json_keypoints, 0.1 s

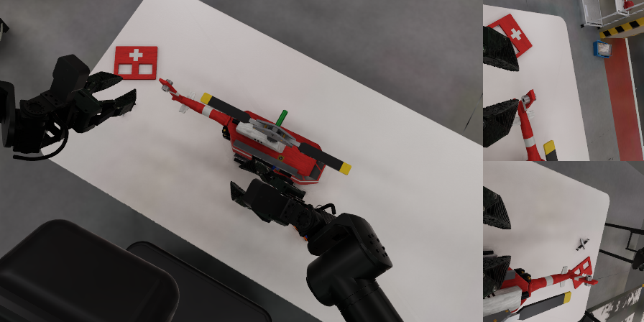R 368 -3 199, 16 75 -64, 97 1 25, 35. L 408 297 257, 75 -11 -65, -19 -98 -6, 37. Camera 168 -121 1179, 23 13 -97, 49 -87 0
{"right": {"points": [348.5, -92.2, 276.1, 341.8, -2.7, 191.9, 394.6, -2.4, 205.7]}, "left": {"points": [317.5, 309.3, 334.7, 402.3, 268.8, 254.8, 413.2, 324.3, 258.4]}}

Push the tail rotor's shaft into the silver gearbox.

{"right": {"points": [348.6, -92.2, 276.2, 341.7, -2.6, 192.0, 394.9, -2.2, 206.1]}, "left": {"points": [305.9, 301.4, 330.3, 397.0, 273.2, 252.2, 399.6, 329.7, 255.4]}}
